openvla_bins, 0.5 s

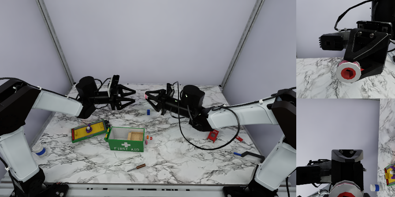R 1 -10 621, -87 -32 38, 3 72 70, 32. L -67 -9 633, 100 -5 1, 4 69 -72, 56. Camera 643, 1 -76 -65

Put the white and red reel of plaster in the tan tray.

128 128 128 128 128 128 0 128 128 127 128 129 129 150
